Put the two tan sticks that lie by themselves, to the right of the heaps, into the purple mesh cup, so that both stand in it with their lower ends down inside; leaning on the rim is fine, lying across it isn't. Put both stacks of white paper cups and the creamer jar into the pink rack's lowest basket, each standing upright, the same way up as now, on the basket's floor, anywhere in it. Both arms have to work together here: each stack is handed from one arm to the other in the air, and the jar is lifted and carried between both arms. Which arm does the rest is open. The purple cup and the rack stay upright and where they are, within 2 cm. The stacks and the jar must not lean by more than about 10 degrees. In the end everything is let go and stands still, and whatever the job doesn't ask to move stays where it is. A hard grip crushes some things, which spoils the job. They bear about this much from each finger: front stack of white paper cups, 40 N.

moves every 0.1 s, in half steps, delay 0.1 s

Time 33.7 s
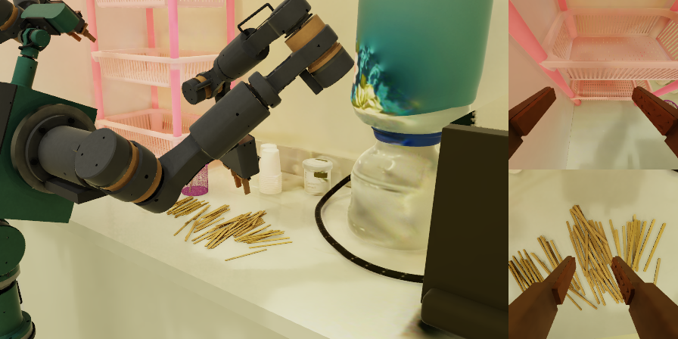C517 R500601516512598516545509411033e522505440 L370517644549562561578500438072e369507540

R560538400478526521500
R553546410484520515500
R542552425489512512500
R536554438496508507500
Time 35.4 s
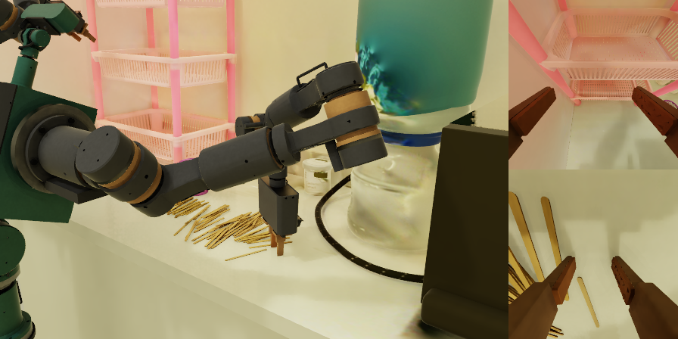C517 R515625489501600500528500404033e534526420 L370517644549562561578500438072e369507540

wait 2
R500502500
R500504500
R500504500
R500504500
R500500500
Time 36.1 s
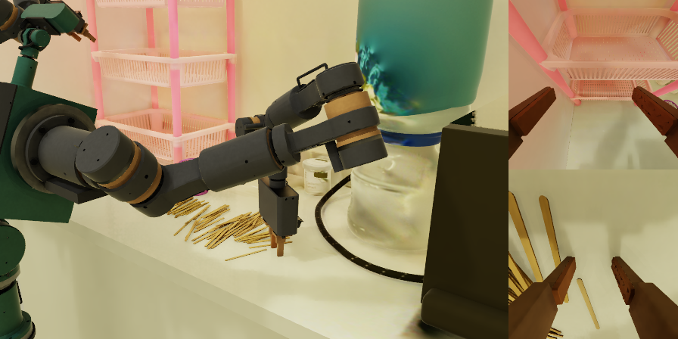C517 R515625489501600500528500404033e534526420 L370517644549562561578500438072e369507540

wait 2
R500498500
R500496500
hold
R499500504500498500500
R496500510500496500500
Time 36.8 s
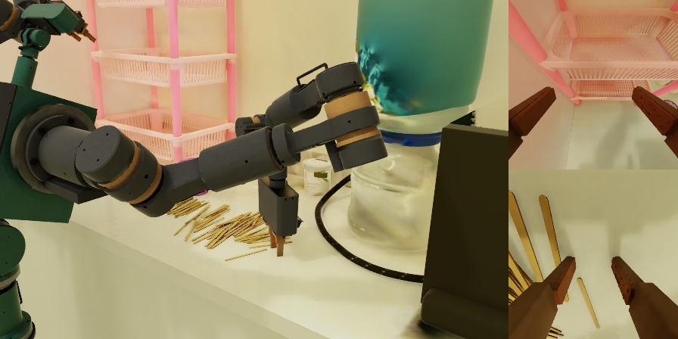C517 R515625490501600500529500404033e534526421 L370517644549562561578500438072e369507540

R494500516500492500500
R492500523500490500500
R491500522500490500500
R492500520500492500500
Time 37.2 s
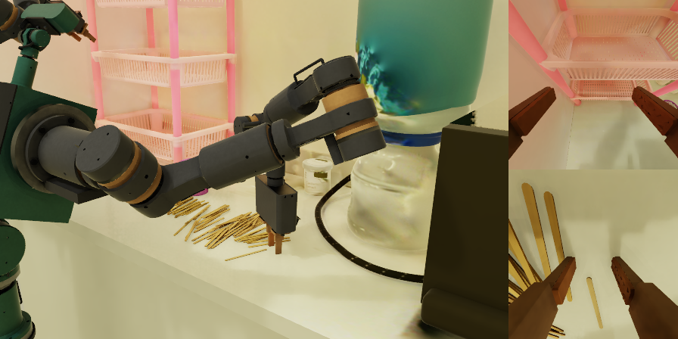C517 R514625493501600500534499406033e534524425 L370517644549562561578500438072e369507540

R496500513
R499500507500496500500
R499498501
R500498497
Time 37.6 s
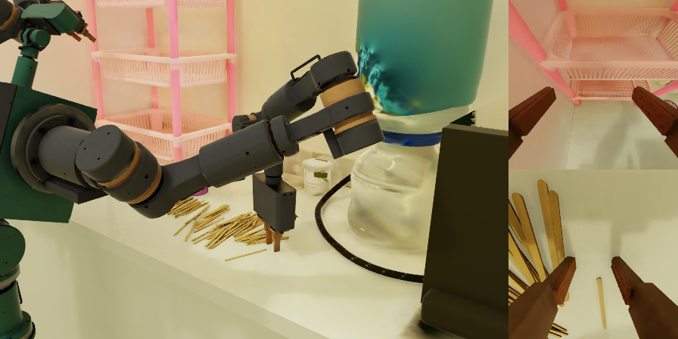C517 R513625495501600500537500407033e534523427 L370517644549562561578500438072e369507540

R501484493
R498472493
R487468491500490500500
R474468484500480500500
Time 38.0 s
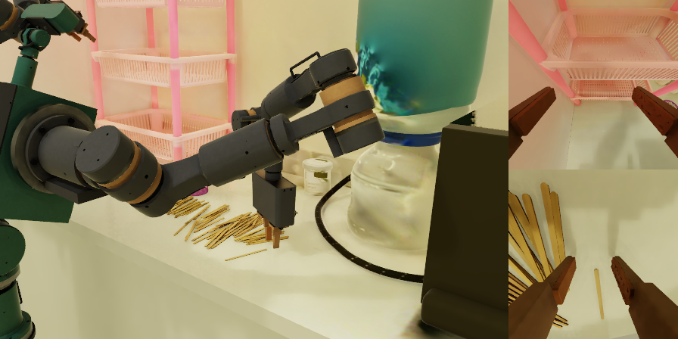C517 R511620493500600499542499409033e533521425 L370517644549562561578500438072e369507540

R475476485500482500500
R481484488501488499500
R491492495501494499500
hold
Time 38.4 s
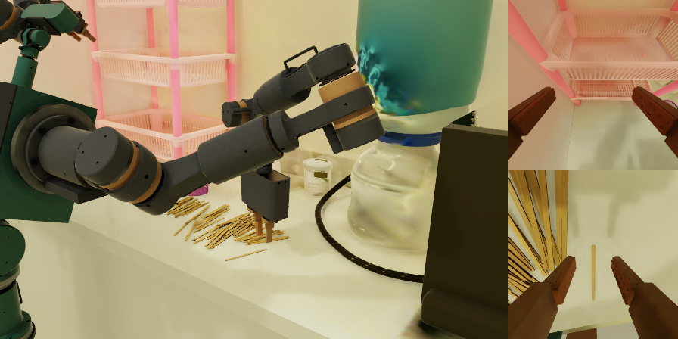C517 R507618490501600500549499413033e532520423 L370517644549562561578500438072e369507540

hold
hold
hold
R500518500500500500489
R499536501500500500489
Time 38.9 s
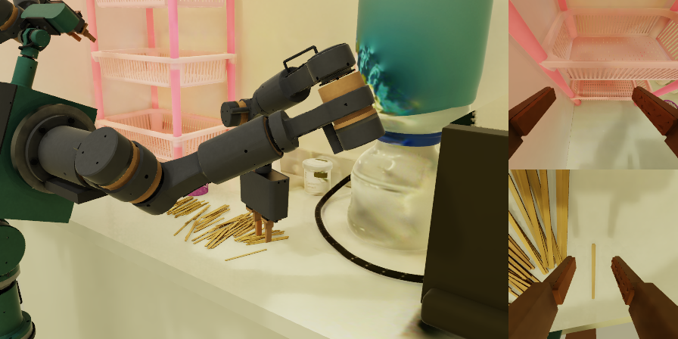C517 R508619491502600501549500413026e533521423 L370517644549562561578500438072e369507540

R499538499499500501494
R499530499
R499516499
R499504499
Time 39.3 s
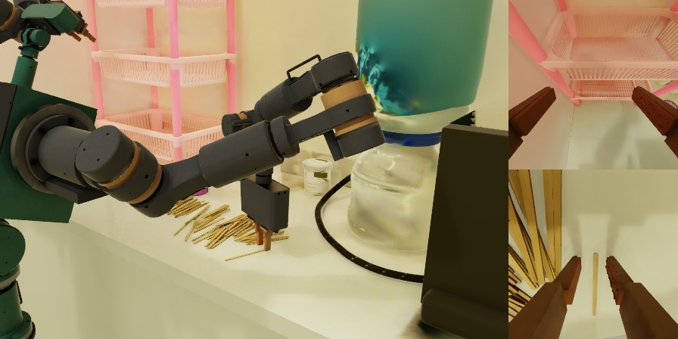C517 R508624491501600500549500413023e534523425 L370517644549562561578500438072e369507540

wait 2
R500502500
R500504500
R500504500
R500504500
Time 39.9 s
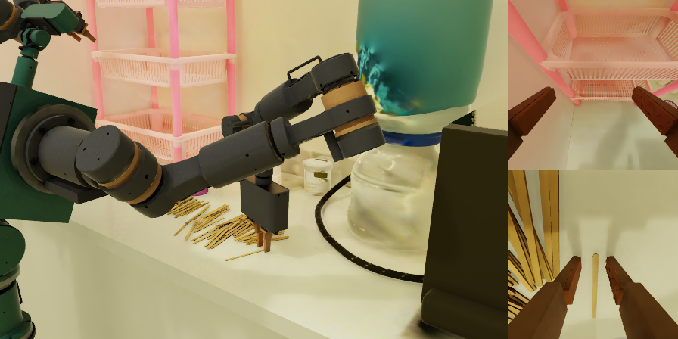C517 R508625491501600500549500413023e534524425 L370517644549562561578500438072e369507540

R500504500
R500504500
R500504500
R500504500
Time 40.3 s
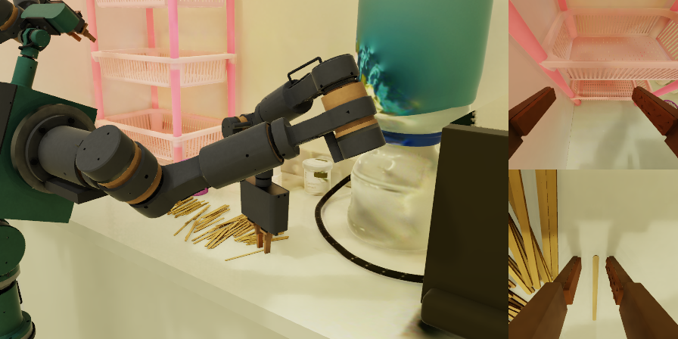C517 R508625491501600500549500413023e534524425 L370517644549562561578500438072e369507540

R500500500
hold
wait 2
R500500500500500500483
R500500500500500500483
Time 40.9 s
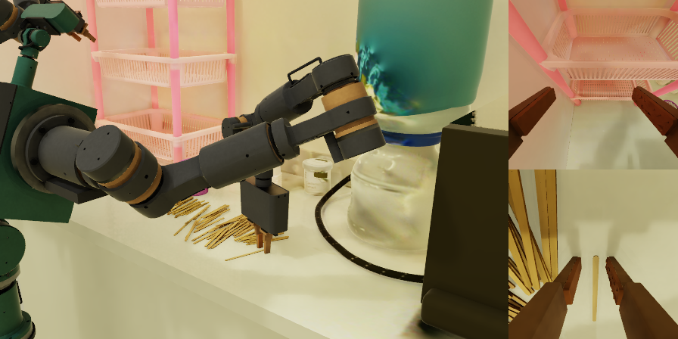C517 R508625491501600500549500413015e534524425 L370517644549562561578500438072e369507540

R500500500500500500490
hold
hold
hold
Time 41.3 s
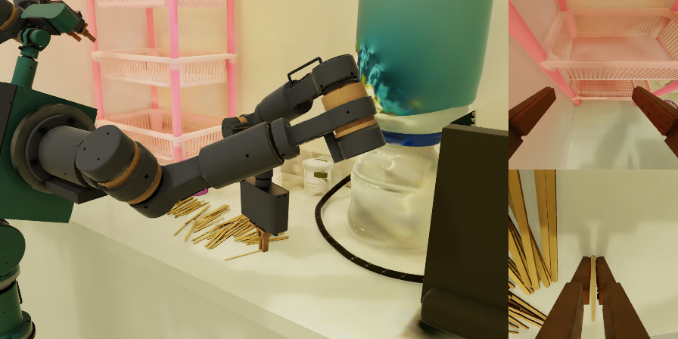C517 R508625491503600502549500413004e534524425 L370517644549562561578500438072e369507540

R501496501509500487500
R501492501517500472507
R500490500519498468500
R499492499518498465500
R496472502512498478500
